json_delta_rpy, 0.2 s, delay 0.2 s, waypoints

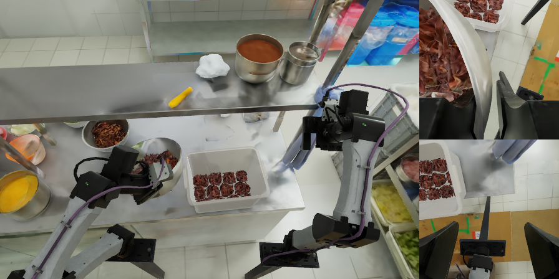R 277 -339 450, 51 1 -86, 0 -100 -2, 87. L 142 175 354, 29 -61 -73, -92 -39 -4, 17. Camera -162 16 1117, 56 -1 -83, 2 -100 3

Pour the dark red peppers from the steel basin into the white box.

{"right": {"position": {"x": -0.1, "y": 0.0, "z": 0.1}}, "left": {"position": {"x": -10.5, "y": 2.0, "z": -10.5}, "rotation": {"roll": 1.0, "pitch": 5.3, "yaw": 1.6}, "grip": 0.00}}
